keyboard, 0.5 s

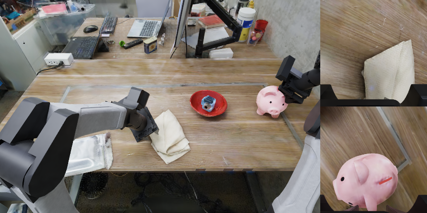R 526 522 550, -16 85 50, 53 -35 77, 50. L -35 600 415, 22 85 48, 85 -41 33, 41. Camera 639, 0 72 69, 100 1 0

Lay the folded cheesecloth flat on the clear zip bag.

R> f1 x1 L> f12
